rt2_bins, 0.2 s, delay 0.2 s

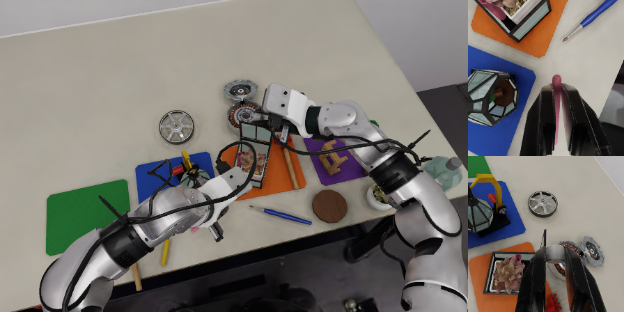R 429 -65 181, 53 71 -46, 85 -41 34, 17. L 298 35 91, 28 -38 -88, -91 -38 -13, 7. Camera 68 60 712, 47 -10 -88, -20 -98 0

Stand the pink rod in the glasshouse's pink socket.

0 128 128 128 128 128 128 208 138 122 138 105 116 140 255
